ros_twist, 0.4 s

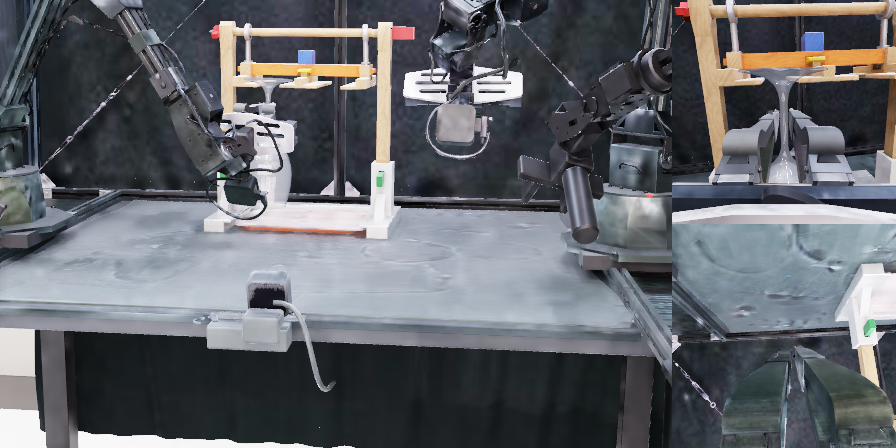R -32 -223 180, 65 -4 -76, 5 100 -1, 0. L 143 83 201, 97 -14 22, -13 -99 -5, 9. Camera -1398 -212 321, 97 12 -19, 12 -99 1

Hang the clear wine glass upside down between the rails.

right_twist: {linear: {x: 0.000, y: 0.000, z: 0.000}, angular: {x: 0.00, y: 0.00, z: 0.00}}
right_gripper: {position: 0.000}
left_twist: {linear: {x: 0.024, y: -0.001, z: 0.001}, angular: {x: 0.00, y: 0.00, z: 0.00}}
left_gripper: {position: 0.000}
